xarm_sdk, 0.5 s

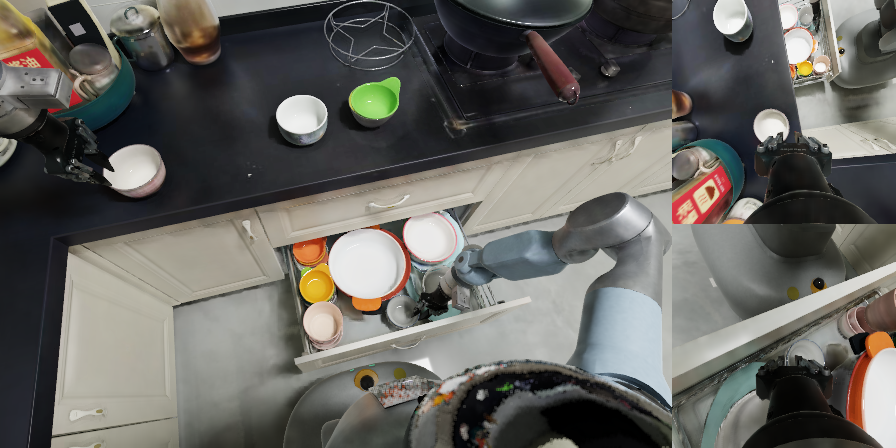R 274 -216 252, -17 42 -89, 49 82 29, 24. L 547 397 875, 16 -3 -99, -97 19 -16, 27. Camera 117 89 1379, 43 -10 -90, -24 -97 0
right.set_servo_cartesian([274.1, -216.4, 252.4, 161.8, -20.2, 155.3])
right.set_gripper_position(200)
left.set_servo_cartesian([547.1, 397.2, 875.1, -170.8, -0.2, -101.3])
left.set_gripper_position(218)

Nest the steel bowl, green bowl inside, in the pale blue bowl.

right.set_servo_cartesian([281.7, -237.8, 301.9, 162.0, -20.0, 155.3])
right.set_gripper_position(207)
left.set_servo_cartesian([547.1, 397.0, 875.1, -170.8, -0.1, -101.3])
left.set_gripper_position(221)
